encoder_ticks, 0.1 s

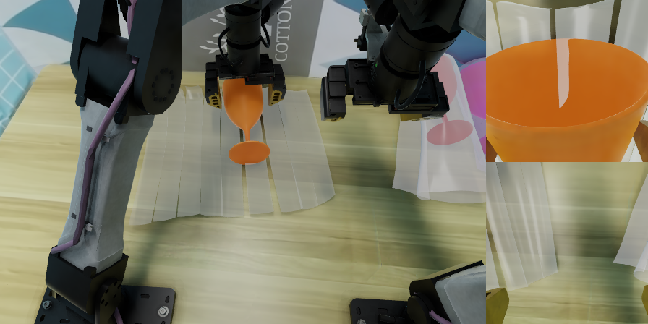R joints 21 78 71 -70 5 19, 255 -147 171, 24 0 -97, 3 -100 1, 94. L joints -25 133 114 -77 2 -32, 385 44 54, -10 0 -100, 13 -99 -2, 93. Camera -84 3 551, 55 6 -83, 6 -100 -3
2289,2937,2853,1253,2105,2259,94,1763,3556,3351,1170,2075,1679,93

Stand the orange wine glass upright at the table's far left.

2289,2937,2853,1253,2105,2259,94,1769,3564,3326,1200,2081,1690,88
